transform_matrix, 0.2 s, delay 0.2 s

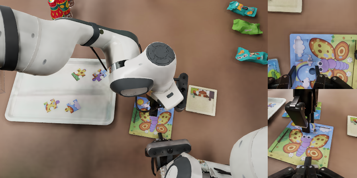R 216 -86 20, 76 11 -64, 14 -99 -1, 0. L 332 -64 25, 0 -2 -100, -99 12 0, 40. Camera 8 -14 861, 42 3 -91, 4 -100 -1
right matrix: 0.636 0.140 0.759 0.216 0.084 -0.990 0.112 -0.086 0.767 -0.007 -0.641 0.020; gripper: 0.000
left matrix: -0.119 -0.993 0.000 0.332 -0.993 0.119 -0.016 -0.064 0.016 -0.001 -1.000 0.025; gripper: 0.040

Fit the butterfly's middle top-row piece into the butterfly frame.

right matrix: 0.641 0.127 0.757 0.212 0.083 -0.992 0.096 -0.091 0.763 0.001 -0.646 0.002
left matrix: -0.138 -0.990 -0.004 0.331 -0.990 0.138 0.003 -0.063 -0.003 0.004 -1.000 0.023; gripper: 0.000
